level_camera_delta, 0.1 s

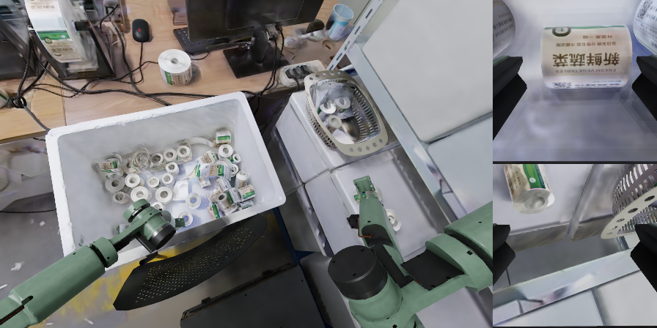R 395 450 112, 54 58 61, -54 -32 78, 74. L -149 837 49, 2 100 -6, 97 0 26, 68. Camera 880, 16 92 36, 98 -17 0

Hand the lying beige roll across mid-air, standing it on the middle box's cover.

R500500500500500500502 L505501502501500500501
